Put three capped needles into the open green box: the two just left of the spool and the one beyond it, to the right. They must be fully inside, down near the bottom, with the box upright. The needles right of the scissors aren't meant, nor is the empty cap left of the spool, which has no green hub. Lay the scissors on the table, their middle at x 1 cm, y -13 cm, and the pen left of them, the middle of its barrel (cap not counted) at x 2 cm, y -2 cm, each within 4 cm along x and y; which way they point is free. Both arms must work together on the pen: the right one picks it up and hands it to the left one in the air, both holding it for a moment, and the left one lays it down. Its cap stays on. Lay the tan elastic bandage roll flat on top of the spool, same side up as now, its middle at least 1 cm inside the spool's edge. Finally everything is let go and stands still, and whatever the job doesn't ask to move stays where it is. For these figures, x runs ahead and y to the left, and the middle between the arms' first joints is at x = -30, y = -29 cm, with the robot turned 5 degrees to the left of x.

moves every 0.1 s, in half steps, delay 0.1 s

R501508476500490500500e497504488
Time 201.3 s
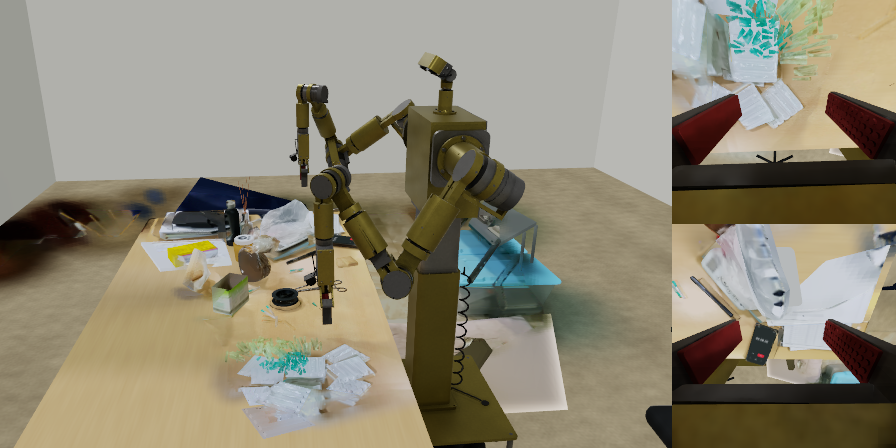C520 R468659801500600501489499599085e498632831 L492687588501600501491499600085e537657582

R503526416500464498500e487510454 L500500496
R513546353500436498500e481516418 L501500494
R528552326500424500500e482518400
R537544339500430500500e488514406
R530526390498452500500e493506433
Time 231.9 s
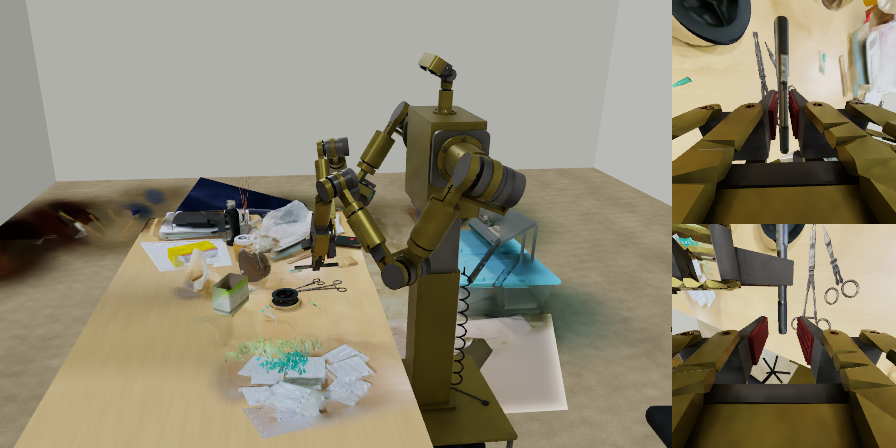C520 R495685688510587452484549585033e508653788 L482692682490586550483450585012e540665609

hold
L518532448482508498500e499500474
L560592327442522494500e498502421
L588610234414528491500e502498386
L570570276431522491500e504494404
L528524404470508495500e502496458
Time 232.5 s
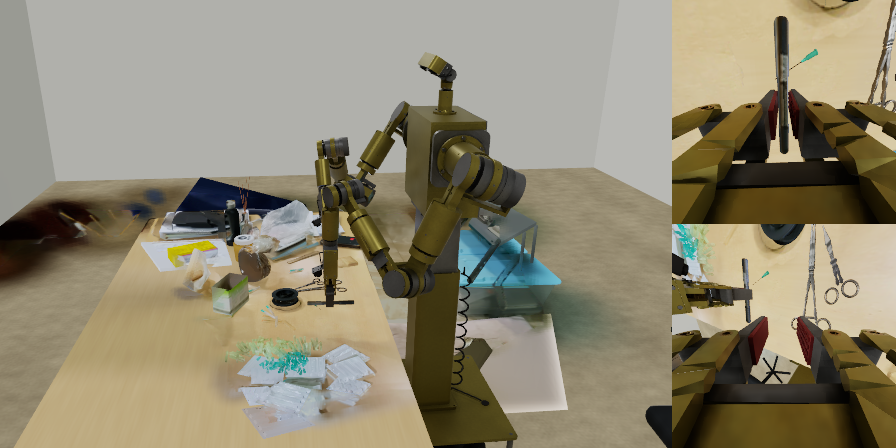C520 R495685688510587452484549585033e508653788 L496709644500600509496491600012e540665597

L504504480
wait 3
L500500502
L500502504
L500502504
hold
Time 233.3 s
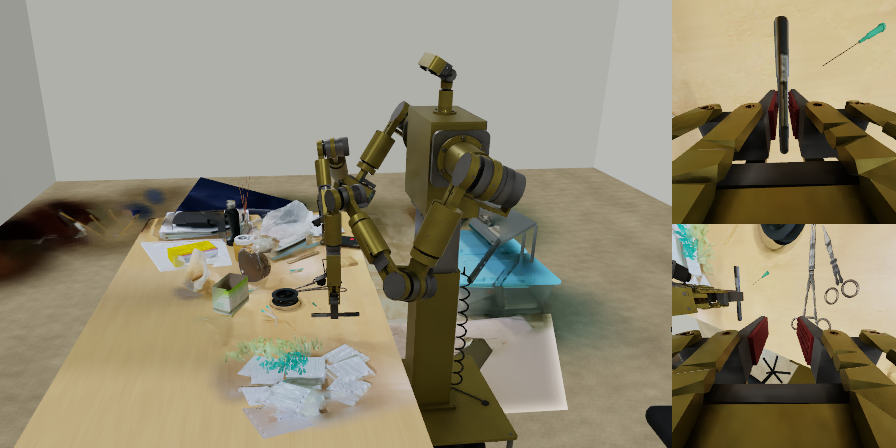C520 R495685688510587452484549585033e508653788 L498711637501600501499499600012e540665592

L500504500
L500504500
L500504500
L500506500
L500506500
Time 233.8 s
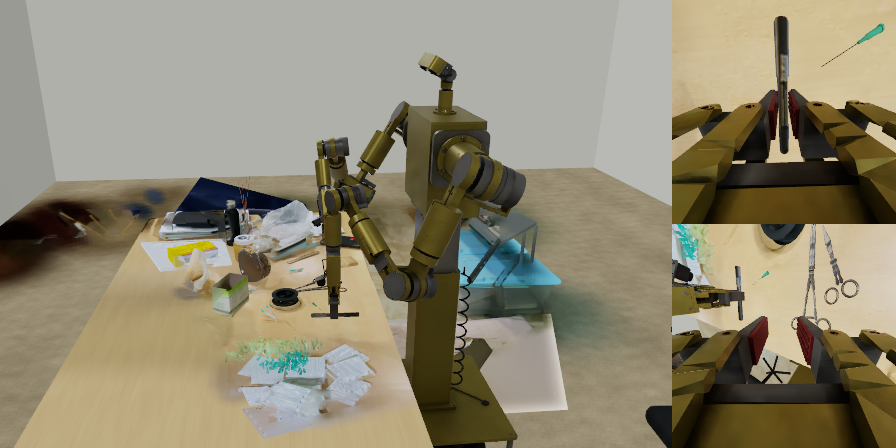C520 R495685688510587452484549585033e508653788 L497712637501600501498499600012e540665593

L500504500e509508507
L500502500e509508509
hold
hold
hold
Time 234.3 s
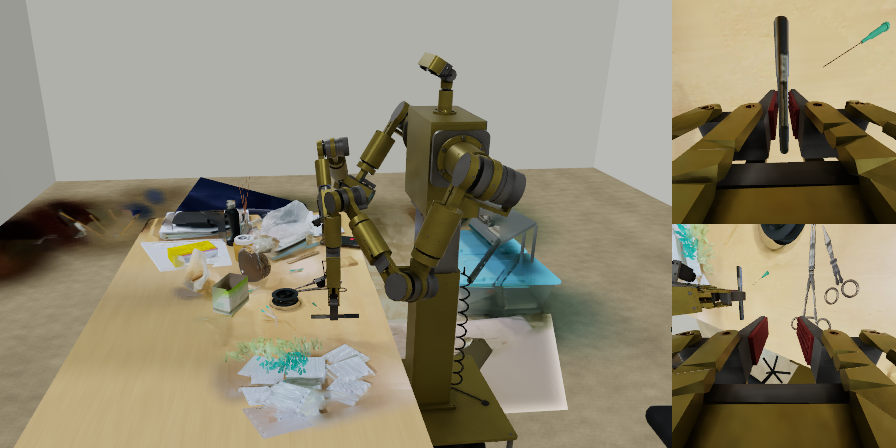C520 R495685688510587452484549585033e508653788 L497712637501600501499499600012e541666593

hold
L500500500500500500537
L502500500500500500537
L502488500500500500528
L500476500500500500509
L498472502
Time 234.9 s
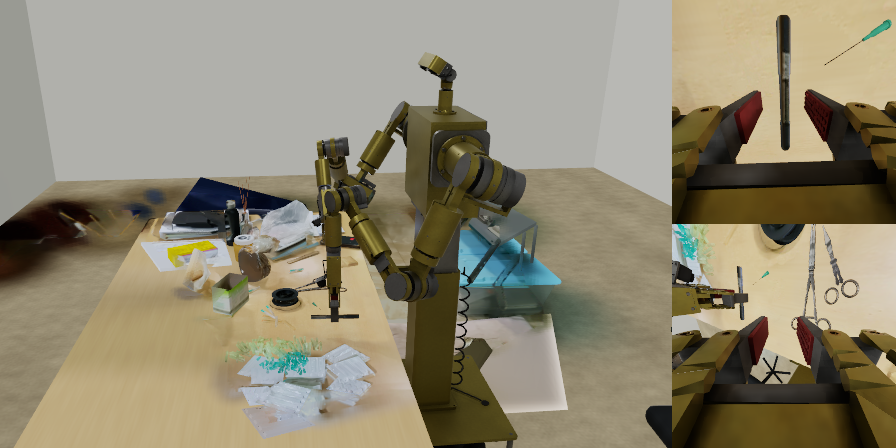C520 R495685688510587452484549585033e508653788 L498711637501600500499500600047e541666594

L498472502
L500484502
L500496500
hold
hold
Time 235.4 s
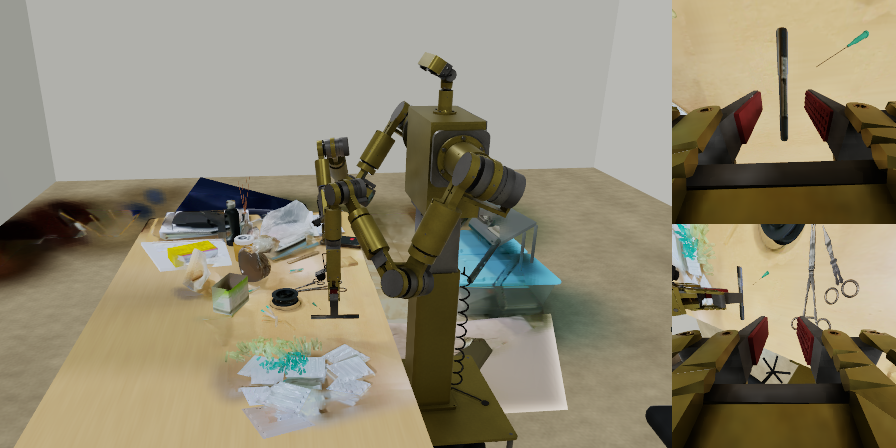C520 R495685688510587452484549585033e507652787 L497707637501600501499499600047e539664595

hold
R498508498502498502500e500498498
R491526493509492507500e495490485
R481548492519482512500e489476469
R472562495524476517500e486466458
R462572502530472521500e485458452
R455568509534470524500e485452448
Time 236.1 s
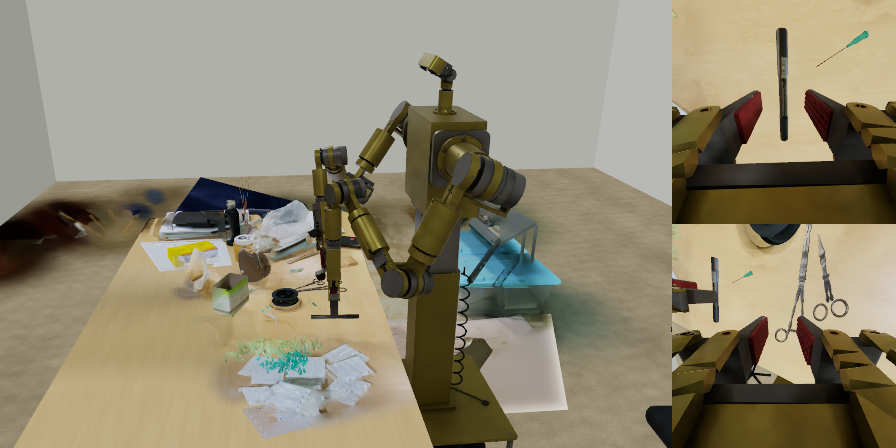C520 R490697688507594467466533588033e505647781 L497707637501600501499499600047e539664595

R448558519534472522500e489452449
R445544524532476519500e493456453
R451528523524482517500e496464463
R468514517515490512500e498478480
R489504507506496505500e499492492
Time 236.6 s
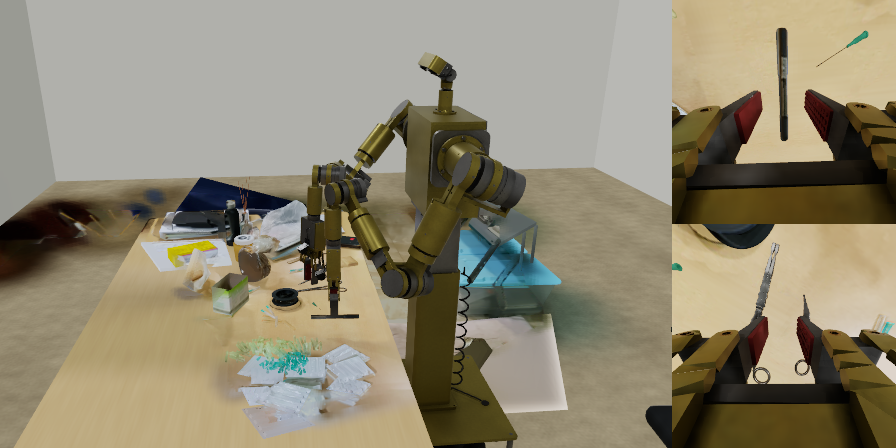C520 R478709693494600494444502583033e503637770 L497707637501600501499499600047e539664595

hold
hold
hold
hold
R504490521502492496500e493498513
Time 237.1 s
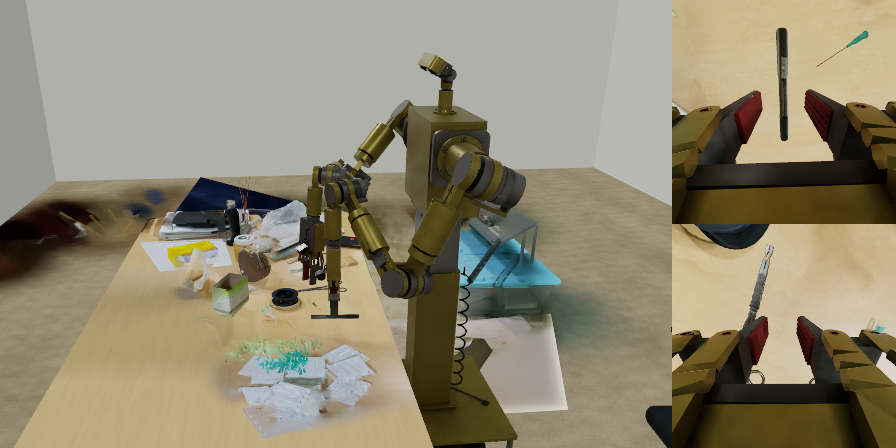C520 R477710694493600495443500582033e502636771 L497707637501600501499499600047e539664595

R514472560507478493500e480496540
R513468570507476495500e477496548
R503484532502488498500e489500525
R497496508
hold
